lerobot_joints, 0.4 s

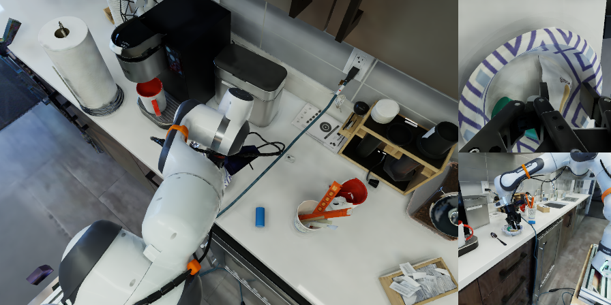R joints -23 38 41 -94 -17 99 -66, 551 123 36, -42 1 -91, -90 4 42, 40. Camera 323 -171 944, 34 30 -89, 67 -75 0
{"j1.pos": -22.8, "j2.pos": 37.8, "j3.pos": 40.7, "j4.pos": -93.7, "j5.pos": -16.9, "j6.pos": 99.5, "j7.pos": -65.5, "grip.pos": 45}

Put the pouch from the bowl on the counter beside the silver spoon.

{"j1.pos": -21.8, "j2.pos": 39.8, "j3.pos": 40.0, "j4.pos": -92.6, "j5.pos": -17.4, "j6.pos": 99.8, "j7.pos": -64.6, "grip.pos": 45}
